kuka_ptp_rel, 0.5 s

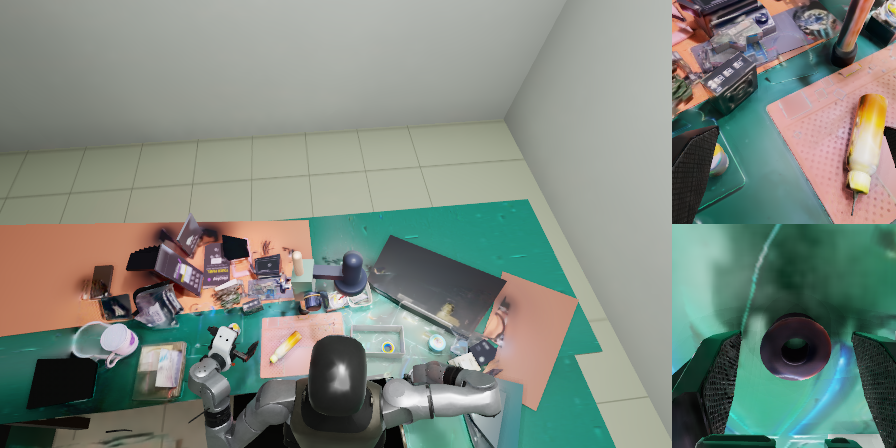R joints -74 -103 118 -43 -60 -21 34, 88 -229 15, -1 -1 -100, -1 100 -1, 52. L joints 22 39 72 -48 -21 71 -79, 163 275 166, 75 -33 -58, -38 -93 4, 82. Camera -91 17 1199, 53 2 -85, 7 -100 2

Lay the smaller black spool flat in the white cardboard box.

R: PTP_REL {A1 0.13, A2 0.23, A3 0.20, A4 -0.11, A5 -0.03, A6 0.26, A7 0.11}
R: GRIP(24.8)
